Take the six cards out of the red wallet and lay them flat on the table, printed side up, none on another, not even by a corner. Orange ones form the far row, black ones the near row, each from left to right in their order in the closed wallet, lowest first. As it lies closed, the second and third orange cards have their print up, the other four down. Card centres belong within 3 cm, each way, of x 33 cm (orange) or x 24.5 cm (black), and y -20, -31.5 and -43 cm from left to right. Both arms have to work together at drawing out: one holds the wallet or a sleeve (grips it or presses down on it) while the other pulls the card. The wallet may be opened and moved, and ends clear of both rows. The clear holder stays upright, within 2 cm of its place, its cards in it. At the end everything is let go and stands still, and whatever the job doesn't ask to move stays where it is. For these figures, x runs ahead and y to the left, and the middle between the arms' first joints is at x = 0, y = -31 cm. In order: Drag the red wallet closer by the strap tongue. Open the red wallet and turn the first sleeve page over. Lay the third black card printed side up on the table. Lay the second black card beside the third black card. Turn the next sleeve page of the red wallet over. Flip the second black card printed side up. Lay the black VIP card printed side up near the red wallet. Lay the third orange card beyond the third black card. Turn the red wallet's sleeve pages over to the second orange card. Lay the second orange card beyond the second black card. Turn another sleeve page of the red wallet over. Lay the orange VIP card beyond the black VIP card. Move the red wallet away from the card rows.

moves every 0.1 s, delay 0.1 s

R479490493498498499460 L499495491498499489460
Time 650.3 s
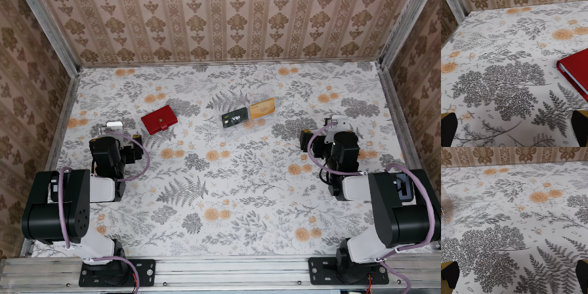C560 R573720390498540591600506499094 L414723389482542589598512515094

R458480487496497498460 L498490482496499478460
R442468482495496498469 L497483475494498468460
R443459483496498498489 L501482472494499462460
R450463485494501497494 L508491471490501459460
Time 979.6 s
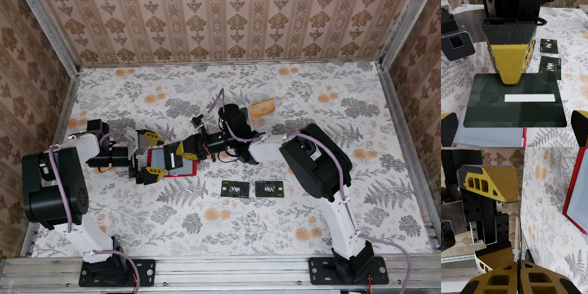C560 R463711368403519483519598501000 L455711365594530515517498401093

R502496498 L499501503
R502495499 L498501504
R502494499 L497500503
R502493499 L497500503
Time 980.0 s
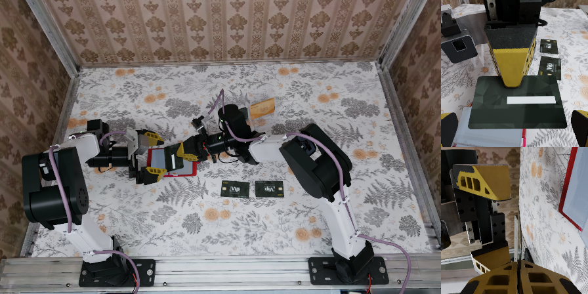C560 R464712367404520483521598500000 L455711365594530515517497401093

R503493498 L488498502
R505493498 L479495500
R510494495517501499500 L467502502499497505500
R514494493532504497500 L462511500496496509500
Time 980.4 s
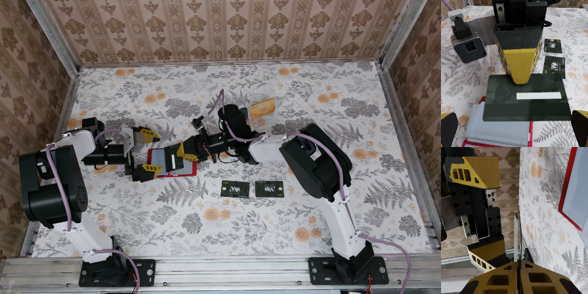C560 R464713367404521482521598500001 L451709368594530518519500402093

R518492492546506495500 L460520500494495514500
R518489495554508495500 L458526502492495518500
R515491495557506490500 L456530504491494520500
R513496495557505485500 L454532506490493521500
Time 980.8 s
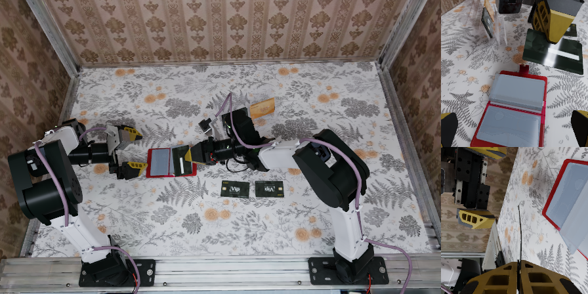C560 R470713364405530496527590534001 L438712371588539526527501404093

R511498496556504479500 L467527501491496516500
R512500496555505476500 L481520499493498511500
R513502497553506473500 L491515497494500507500
R515504497553506472500 L495511497495500505500
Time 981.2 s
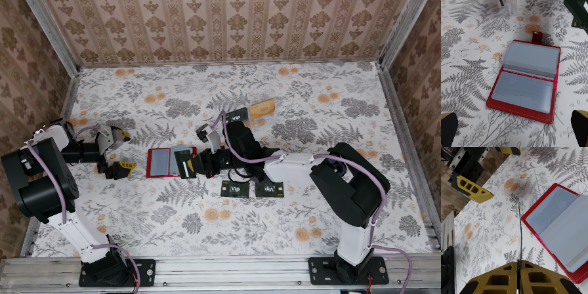C560 R472712359412544516541556572001 L430717372582551528532501405093

R516504499552507471500 L495510497496500504500
R518503501553508471500 L496509498496500504500
R516502503550508468500 L496509498496500504500
R514500504548508466500 L496509498496500503500
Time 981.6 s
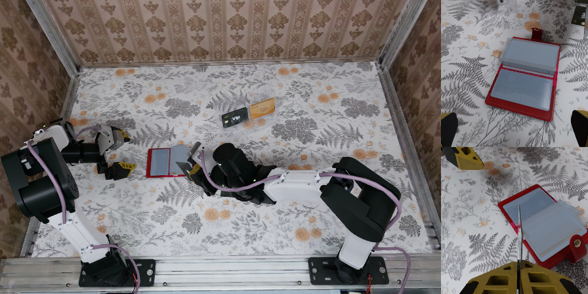C560 R474716354425554539549504587001 L429717372581552528532501405093

R510499505542509462500 L496509498496500503500
R509502505537511457500 L496509498496500503500
R505505506533513454500 L496508498496500503500
R505511506530515451500 L496509498496500503500
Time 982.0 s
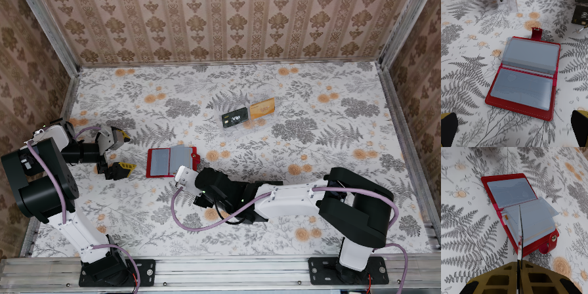C560 R474717350446557562542454579001 L429717372581552527532501405093

R512519504529515448500 L496509498496500503500
R516520503528515447500 L496509498496500503500
R519519504522513458500 L496508498496500503500
R519516505516511470500 L496509498496500503500
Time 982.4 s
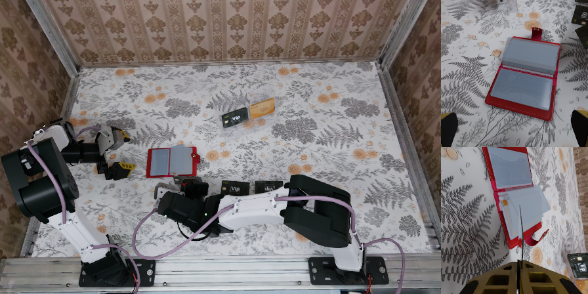C560 R471723349477557579519423561001 L429717372581552527531501405093

R519514506511509480500 L497507498497500503500
R514513506508507485500 L497506498497499502500
R509514505507507489500 L497505498497499502500
R506516504506506490500 L497505498497499502500
